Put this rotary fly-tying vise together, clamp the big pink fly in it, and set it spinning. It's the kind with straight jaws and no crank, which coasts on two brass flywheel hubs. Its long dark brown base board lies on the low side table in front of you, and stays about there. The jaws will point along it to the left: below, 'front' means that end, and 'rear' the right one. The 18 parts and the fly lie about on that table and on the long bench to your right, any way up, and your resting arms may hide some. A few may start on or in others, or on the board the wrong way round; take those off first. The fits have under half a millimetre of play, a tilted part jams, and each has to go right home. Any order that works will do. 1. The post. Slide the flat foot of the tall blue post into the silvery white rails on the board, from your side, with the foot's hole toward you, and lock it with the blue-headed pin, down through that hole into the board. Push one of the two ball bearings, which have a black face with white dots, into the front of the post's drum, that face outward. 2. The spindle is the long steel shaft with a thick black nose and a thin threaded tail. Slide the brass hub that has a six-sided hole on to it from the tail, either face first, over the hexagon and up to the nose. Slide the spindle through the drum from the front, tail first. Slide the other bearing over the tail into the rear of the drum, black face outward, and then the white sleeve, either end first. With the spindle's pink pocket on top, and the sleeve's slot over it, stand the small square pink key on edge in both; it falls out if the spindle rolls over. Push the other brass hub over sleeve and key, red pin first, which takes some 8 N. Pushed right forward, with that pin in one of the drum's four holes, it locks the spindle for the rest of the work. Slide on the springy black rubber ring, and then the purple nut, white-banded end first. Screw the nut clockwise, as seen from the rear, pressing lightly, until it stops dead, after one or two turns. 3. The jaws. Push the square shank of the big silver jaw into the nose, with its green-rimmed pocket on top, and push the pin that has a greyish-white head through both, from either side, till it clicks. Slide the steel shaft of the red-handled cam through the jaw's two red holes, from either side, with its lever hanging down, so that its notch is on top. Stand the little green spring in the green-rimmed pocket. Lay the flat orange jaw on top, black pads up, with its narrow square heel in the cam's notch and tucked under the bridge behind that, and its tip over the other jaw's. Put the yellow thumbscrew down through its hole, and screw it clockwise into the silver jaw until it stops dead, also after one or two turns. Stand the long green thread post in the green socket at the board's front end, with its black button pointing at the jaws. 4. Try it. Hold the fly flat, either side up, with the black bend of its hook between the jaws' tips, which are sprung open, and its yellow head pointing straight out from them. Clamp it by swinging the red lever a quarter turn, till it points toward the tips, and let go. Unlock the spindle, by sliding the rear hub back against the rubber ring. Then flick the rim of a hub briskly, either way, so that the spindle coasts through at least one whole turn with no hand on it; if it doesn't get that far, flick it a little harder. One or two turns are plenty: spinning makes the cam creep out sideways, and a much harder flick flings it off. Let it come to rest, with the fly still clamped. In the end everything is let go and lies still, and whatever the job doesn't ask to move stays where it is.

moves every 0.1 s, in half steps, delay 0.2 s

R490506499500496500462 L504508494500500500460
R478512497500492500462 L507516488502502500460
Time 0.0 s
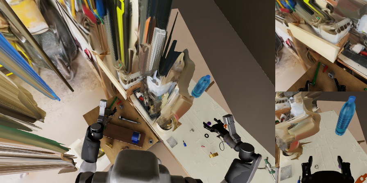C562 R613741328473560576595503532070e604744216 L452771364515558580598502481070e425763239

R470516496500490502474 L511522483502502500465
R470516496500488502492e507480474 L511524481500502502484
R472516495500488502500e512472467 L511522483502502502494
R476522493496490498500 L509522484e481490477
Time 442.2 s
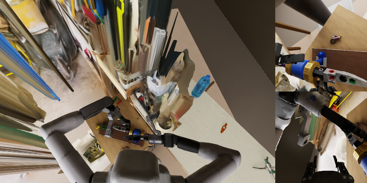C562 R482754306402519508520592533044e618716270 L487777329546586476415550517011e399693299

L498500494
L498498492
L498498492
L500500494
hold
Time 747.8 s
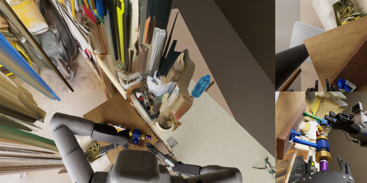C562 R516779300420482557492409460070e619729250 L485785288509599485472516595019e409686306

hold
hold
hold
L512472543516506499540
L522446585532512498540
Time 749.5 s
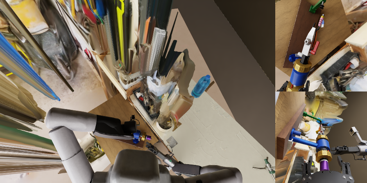C562 R516779300420482557492409460070e619729250 L497757329513591538492462592070e418661302

hold
hold
hold
hold
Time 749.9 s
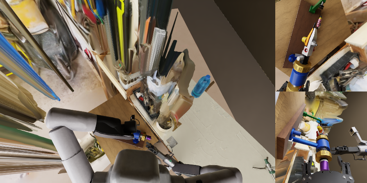C562 R516779300420482557492409460070e619729250 L496757329513591538492462592070e418661302

hold
hold
hold
hold
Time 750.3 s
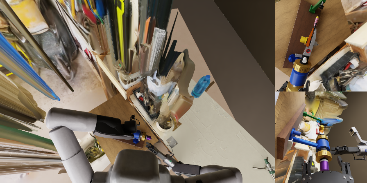C562 R516779300420482557492409460070e619729250 L496757329513591538492462592070e418661302

hold
hold
hold
hold
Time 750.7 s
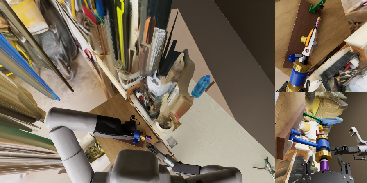C562 R516779300420482557492409460070e619729250 L496757329513591538492462592070e418661302

hold
hold
hold
hold
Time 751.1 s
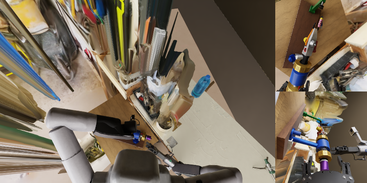C562 R516779300420482557492409460070e619729250 L496757329513591538492462592070e418661302

hold
hold
hold
hold
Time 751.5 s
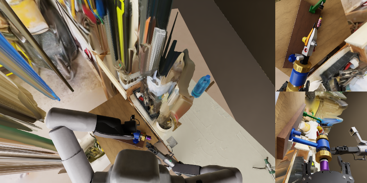C562 R516779300420482557492409460070e619729250 L496757329513591538492462592070e418661302

hold
hold
hold
hold
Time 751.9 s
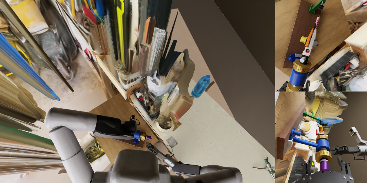C562 R516779300420482557492409460070e619729250 L496757329513591538492462592070e418661302

hold
hold
hold
hold
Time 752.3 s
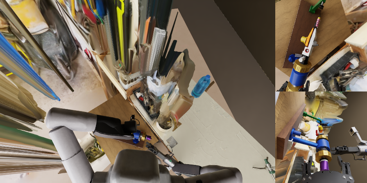C562 R516779300420482557492409460070e619729250 L496757329513591538492462592070e418661302

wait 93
L486502501486506497500
L474506503472512495500
L464506510468508494500e461494472
L464508508468510492500e479476473
L461508512470510494500
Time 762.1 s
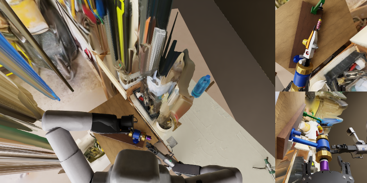C562 R516779300420482557492409460070e619729250 L494758329517595525498475597070e413663301

L461510512470510496500
L464514508470510496500
L466518506470510494500
L468526502468512494500e497540520
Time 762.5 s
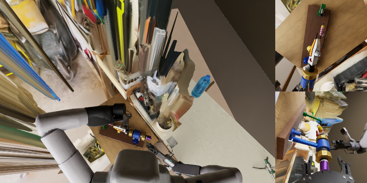C562 R516779300420482557492409460070e619729250 L487760329523597500507499600070e410661298

L468530498468512496500e499550526
L476530495470510494500
L482526497474508495500
L482524497480508497500
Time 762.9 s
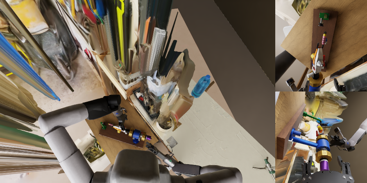C562 R516779300420482557492409460070e619729250 L481764328525593475517521596070e411667301

L490516499490504499500
L492514498490502499500e499526510
L492512496488506499500e503528510
L494514496488504497500
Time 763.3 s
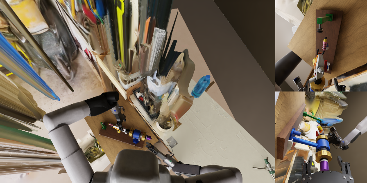C562 R516779300420482557492409460070e619729250 L478768328526589463522532592070e413672304

L494514496490504497500
L494514496490504497500
L492512496490504499500
L494508498494502500500
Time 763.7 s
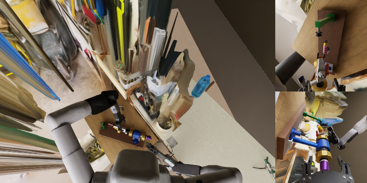C562 R516779300420482557492409460070e619729250 L477770327526585455526539589070e414676306

L498506500
hold
hold
hold
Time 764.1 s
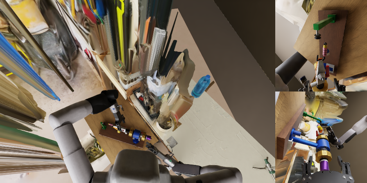C562 R516779300420482557492409460070e619729250 L476771327526584452527542587070e415678307

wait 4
L504510494
L505518488
L505520486498502500500
L505516488
L504512492
L504512494500500500490
